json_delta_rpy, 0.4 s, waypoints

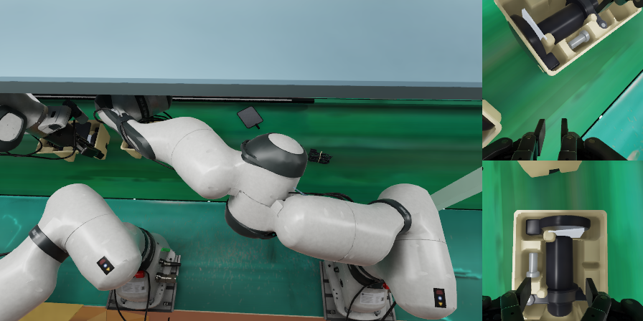R 418 374 147, 1 21 -98, 100 -8 0, 67. L 310 529 145, 0 -35 -94, -64 -72 27, 23. Camera -106 -1 931, 46 4 -89, 4 -100 -3

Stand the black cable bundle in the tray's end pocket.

{"right": {"position": {"x": -6.2, "y": -167.2, "z": -2.1}, "rotation": {"roll": -7.3, "pitch": 3.4, "yaw": -14.6}, "grip": 1.00}, "left": {"position": {"x": 0.0, "y": -0.1, "z": 0.1}}}
